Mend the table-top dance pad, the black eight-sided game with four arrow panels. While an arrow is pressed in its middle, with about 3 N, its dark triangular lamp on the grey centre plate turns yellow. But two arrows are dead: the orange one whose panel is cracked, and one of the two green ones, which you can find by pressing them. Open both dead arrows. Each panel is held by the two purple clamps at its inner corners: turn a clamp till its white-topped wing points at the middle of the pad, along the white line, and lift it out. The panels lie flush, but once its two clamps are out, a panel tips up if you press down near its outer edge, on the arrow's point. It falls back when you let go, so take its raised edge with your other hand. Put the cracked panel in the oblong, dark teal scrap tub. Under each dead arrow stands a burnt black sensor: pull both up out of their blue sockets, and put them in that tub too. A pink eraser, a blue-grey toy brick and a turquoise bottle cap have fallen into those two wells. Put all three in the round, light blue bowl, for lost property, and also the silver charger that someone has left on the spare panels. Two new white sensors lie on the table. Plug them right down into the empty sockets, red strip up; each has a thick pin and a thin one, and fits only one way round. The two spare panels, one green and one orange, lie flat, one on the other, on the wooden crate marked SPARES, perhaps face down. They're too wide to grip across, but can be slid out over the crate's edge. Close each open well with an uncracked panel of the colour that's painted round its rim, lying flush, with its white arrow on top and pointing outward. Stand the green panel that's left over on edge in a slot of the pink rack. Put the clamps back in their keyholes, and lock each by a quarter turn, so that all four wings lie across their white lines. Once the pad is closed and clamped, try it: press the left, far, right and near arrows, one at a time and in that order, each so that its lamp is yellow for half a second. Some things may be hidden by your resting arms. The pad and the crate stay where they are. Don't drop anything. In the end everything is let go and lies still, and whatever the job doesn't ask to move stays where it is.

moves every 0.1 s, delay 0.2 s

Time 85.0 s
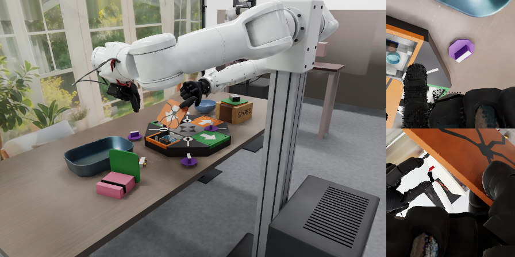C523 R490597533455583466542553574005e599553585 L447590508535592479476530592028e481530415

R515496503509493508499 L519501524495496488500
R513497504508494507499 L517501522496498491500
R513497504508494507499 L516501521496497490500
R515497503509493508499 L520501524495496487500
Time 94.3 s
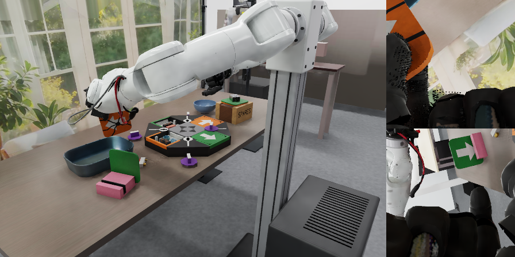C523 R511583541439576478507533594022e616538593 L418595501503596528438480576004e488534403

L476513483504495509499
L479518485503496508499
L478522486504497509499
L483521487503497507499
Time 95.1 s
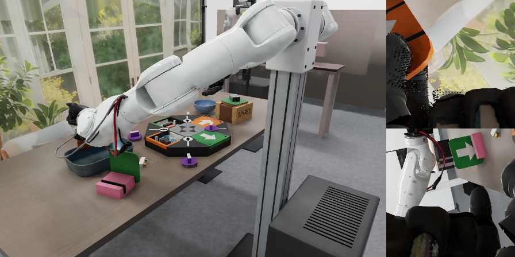C523 R511583541439576478507533594022e616538593 L402605491477590538439457566004e488542409

L504525494
L507522489
L505513491
L506511492
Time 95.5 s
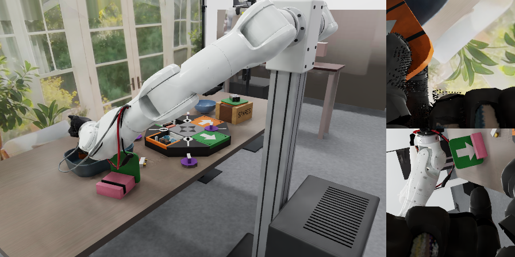C523 R511583541439576478507533594022e616538593 L402617489477590538439456566004e488549415

L508514490
L509515489
L506512492
L506512492
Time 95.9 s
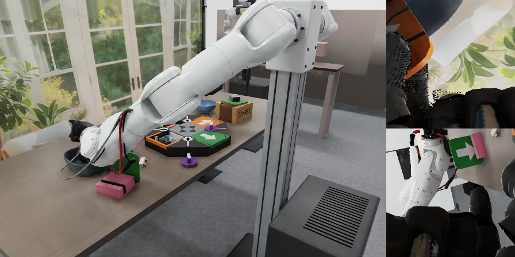C523 R511583541439576478507533594022e616538593 L403619487476589539439455566004e489550415

L507513491
L507514491
L508515491
L508515490
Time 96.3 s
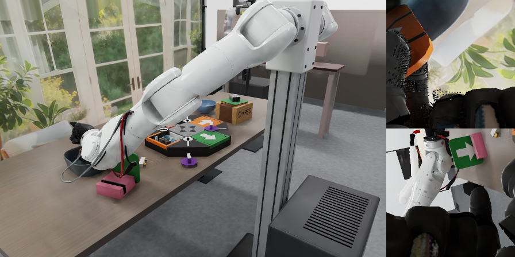C523 R511583541439576478507533594022e616538593 L404621485476589539440455566004e489550414

L508515491
L506513493
L506511494
L506511495497500498499
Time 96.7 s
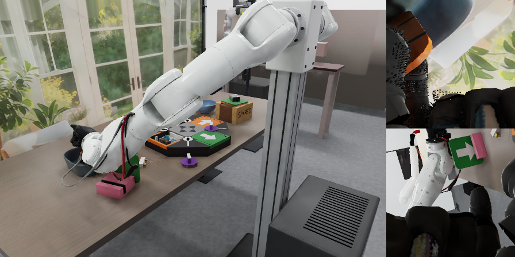C523 R511583541439576478507533594022e616538593 L405622484476589540440454565004e490551414

L505511495497500498499
L505511495
L505511495
L505511495
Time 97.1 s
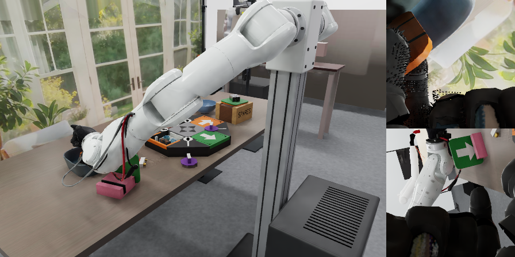C523 R511583541439576478507533594022e616538593 L405622483476589540440454565004e490551414

L505511495
R508494505 L505511495498500498529
R516488511 L505511495498500498529
R523483518 L505508497498500499516
R525481520 L502502500
R522484518 L502502499
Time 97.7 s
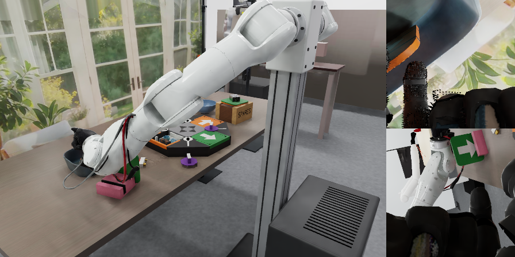C523 R514581543439576477507534594022e619537594 L406625482477590538439456566025e490551414

R520486516 L505497492
R520486515 L509492486
R512491510 L508481486
R504497504 L507473490
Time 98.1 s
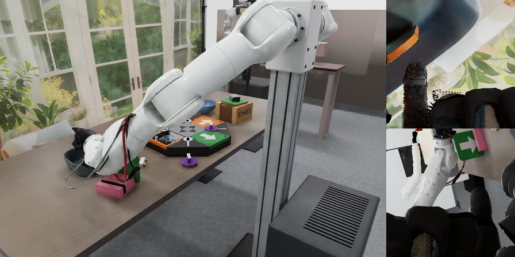C523 R524574550439576477507534594022e629530594 L408624481477590538439457566027e491550411

L506466496
L507464500
L505474502
L510484513
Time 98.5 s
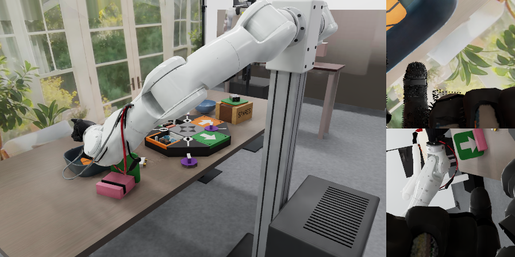C523 R526572552439576478507533594022e631529593 L410613477477590537438457566027e492541401

L518490523500500499500
L521489527501501498500
L520491527501500498500
L521493529
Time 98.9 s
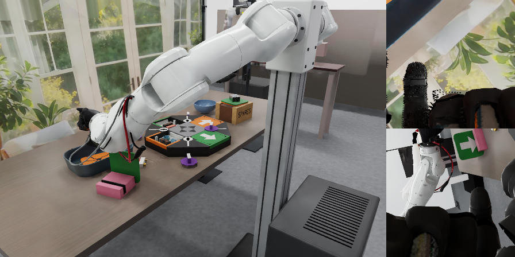C523 R526572552439576478507533594022e632529593 L415606483478590537438458566027e492537398

L523495531501500499500
L515497520
L515498519501501499500
L518497524500499498500
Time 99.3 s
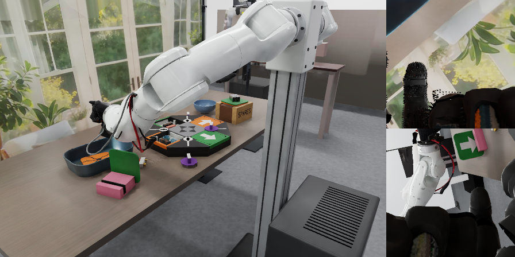C523 R526572552439576478507533594022e632529593 L422604494479590538436458565027e492537398

L525496532
L516497520
L515499519
L518500524500499499500
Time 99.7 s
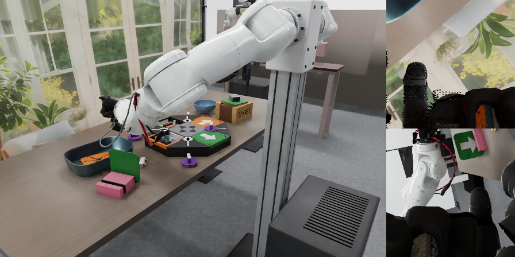C523 R526572552439576478507533594022e632529593 L428602504480590538435459564027e491539400

L525498533
L516499520501501498500e501510506
L515500519e501511507
L517502523500499499500
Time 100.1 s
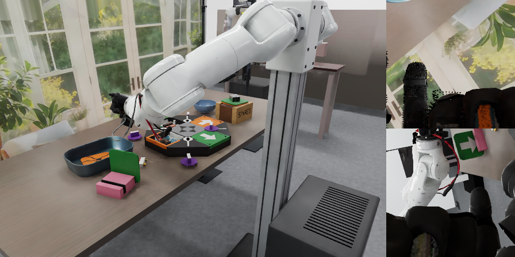C523 R526572552439576478507533594022e632529593 L434602512480591538434459563027e490541403

L524502531501500498500
L516501519
L515503519
L518506524500499499500
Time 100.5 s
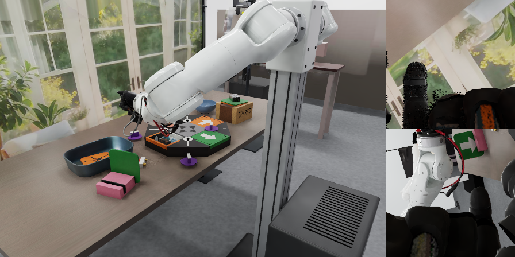C523 R526572552439576478507533594022e632529593 L441602522483591539432461562027e490547408

L524507531
L515504518
L514506518500500499500
L516509523
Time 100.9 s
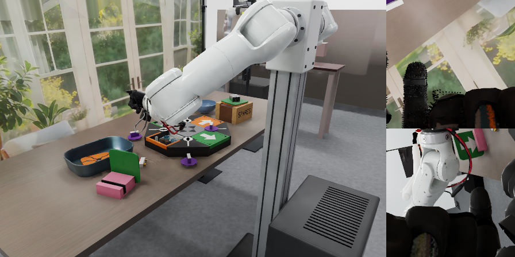C523 R526572552439576478507533594022e632529593 L447604532484591539431461561027e489551415

L523511530500500498500
L514507517
L514508517
L516511522500500499500
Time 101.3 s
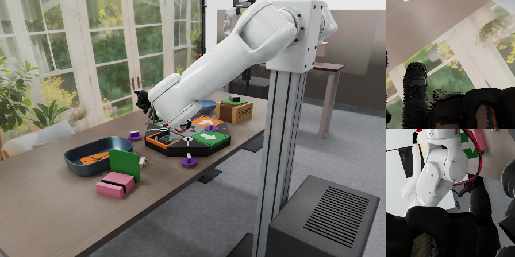C523 R526572552439576478507533594022e632529593 L454607541485591539430462561027e490556423

L523513529500500498500e509519525
L513508516e508513515
L513509516501499498500
L514512522
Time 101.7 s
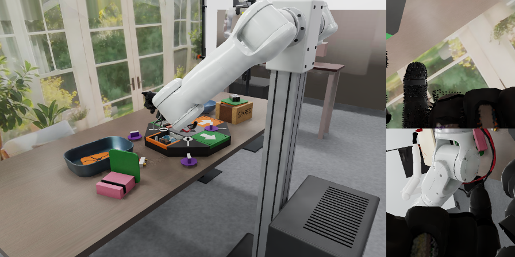C523 R526572552439576478507533594022e632529593 L460610550486591539429463560027e492561431

L522513529500500498500
L514509516
L512507515
L512510518
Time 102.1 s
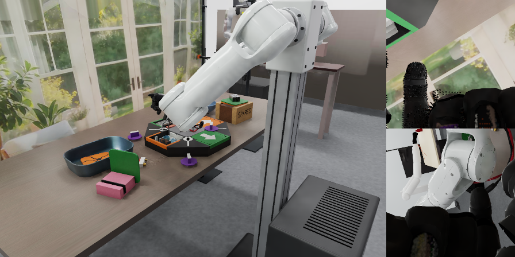C523 R526572552439576478507533594022e632529593 L466614558488591540427465559027e495565439

L517510520500500499500
L512508516e513511515
L508506511e512509509
L507506507
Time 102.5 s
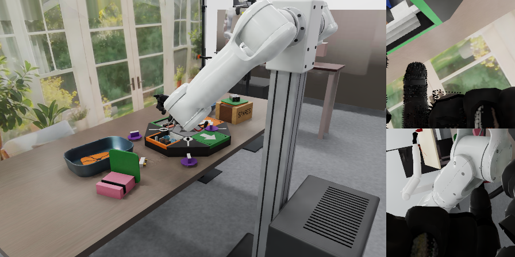C523 R526572552439576478507533594022e632529593 L470617566488591540427465559027e497567446

L506505507
L506504507
L505504506500500499500
L505504505
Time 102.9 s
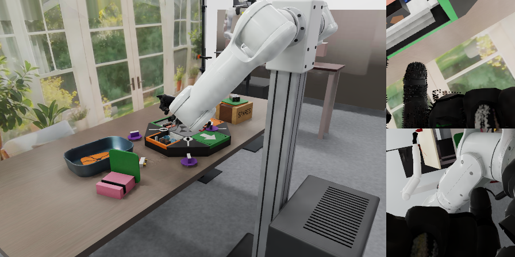C523 R526572552439576478507533594022e632529593 L473618569488591540427465558027e501570450

L505503505
L505503505
L503502504e508506503
L502502502e507505500
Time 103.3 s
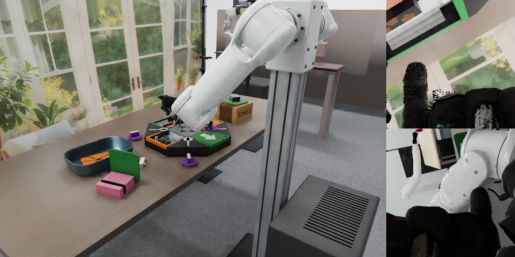C523 R526572552439576478507533594022e632529593 L475619572489591540426466558027e502570452

L501503499
L500501499
hold
hold
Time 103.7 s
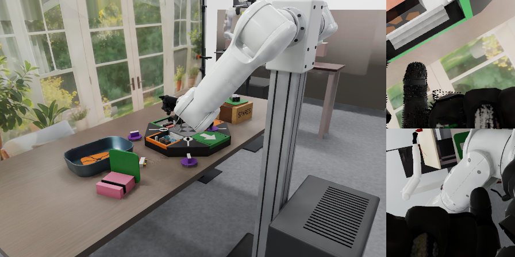C523 R526572552439576478507533594022e632529593 L475620572489591540426466558027e504572453

L502504509500500500496
L504507519
L505509523
L503510522
L501513512
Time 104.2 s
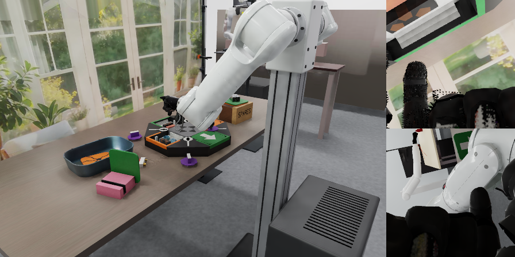C523 R526572552439576478507533594022e632529593 L476622577489591540426466558026e506572458

L500514504
L499516499
L501516499
L501510499
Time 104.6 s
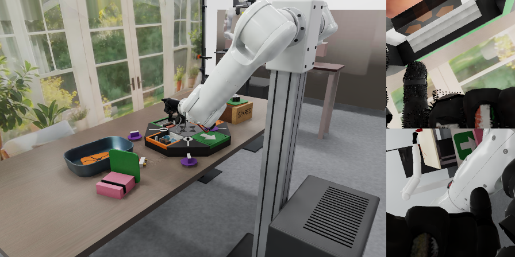C523 R526572552439576478507533594022e632529593 L476627582489591540426466558026e510572464

L501504499
L497500497
L495500495
L492500492
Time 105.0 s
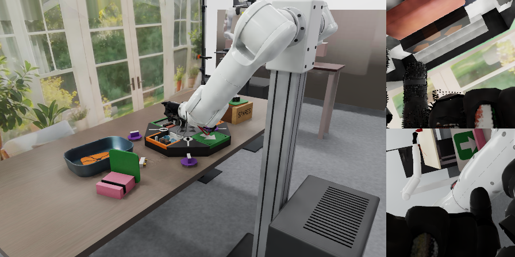C523 R526572552439576478507533594022e632529593 L477630581489591539426466558026e511573465

L493501492
L492502491
L492502491
L491503490
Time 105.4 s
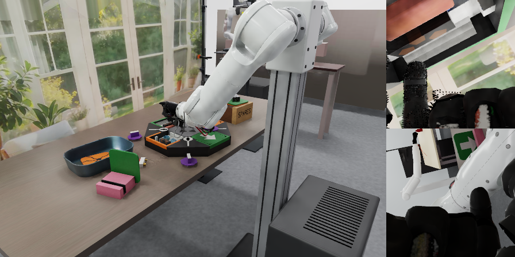C523 R526572552439576478507533594022e632529593 L474629579489591540426466558026e510573463

L491503490
L494503492
L497504495
L499498497
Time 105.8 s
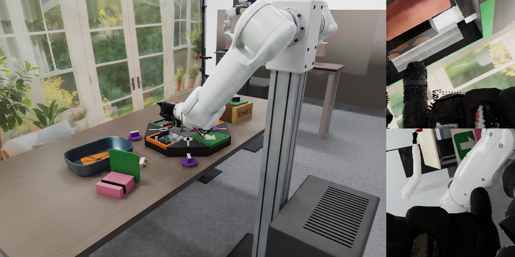C523 R526572552439576478507533594022e632529593 L472629577489591540427465558026e508573460

L499492497
L500487499
L501484501
L501490501
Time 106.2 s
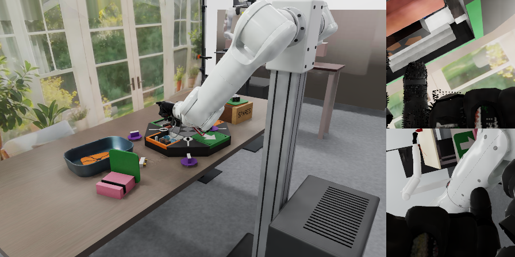C523 R526572552439576478507533594022e632529593 L471627576489591539426466558026e507573459

L500497500
hold
hold
L503497496496501496500
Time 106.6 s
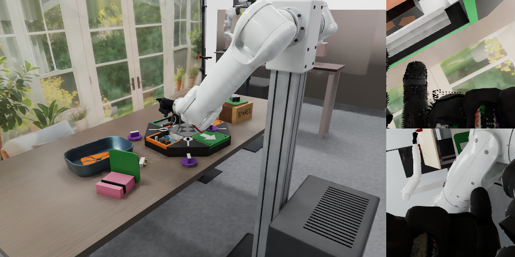C523 R526572552439576478507533594022e632529593 L471624576489591540426466558026e505572458

L506493493492503492500
L506491494492504491500
L506494495493503492500
L505497495494503493500
L502498498497502496500
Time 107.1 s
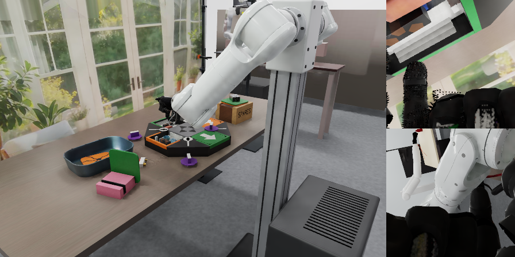C523 R526572552439576478507533594022e632529593 L474623573502595530425482563026e501569455

L500498497497501497500
L503500495495502494500
L503498495495502493500
L502497496495502495500
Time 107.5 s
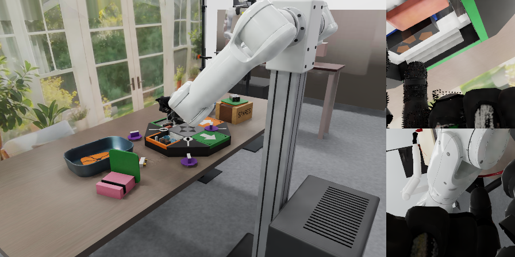C523 R526572552439576478507533594022e632529593 L476623572510597523426492567026e499567455

L501497499498501498500
L499498500
hold
hold
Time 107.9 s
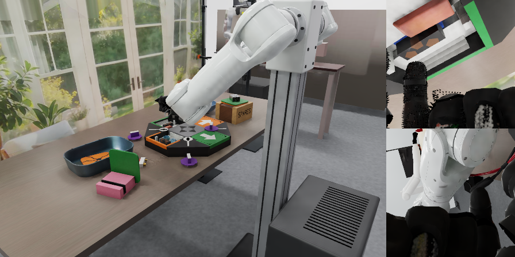C523 R526572552439576478507533594022e632529593 L477622570517597518427500568026e498566455

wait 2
L497503510
L495506521
L494506524
L494506520
L495506515
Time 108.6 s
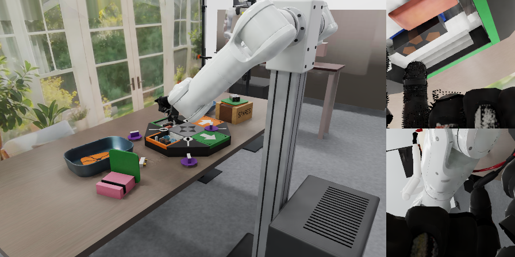C523 R526572552439576478507533594022e632529593 L475624575517597518427500568026e499566460

L497508508
L499509502
L500510500
L501508500
